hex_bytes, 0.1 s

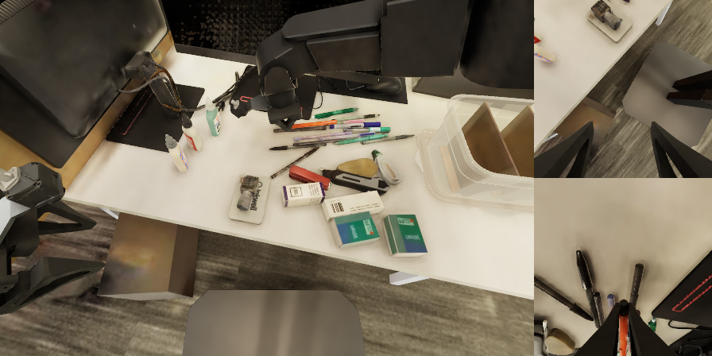R 48 422 389, 21 98 8, -13 -6 99, 9. L -217 291 73, 43 87 24, 49 0 -87, 56. Base. Camera 461, 0 87 50, 100 0 0

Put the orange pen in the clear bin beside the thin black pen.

7FB8017FA800800800FFF8008008008008008006D9800800800
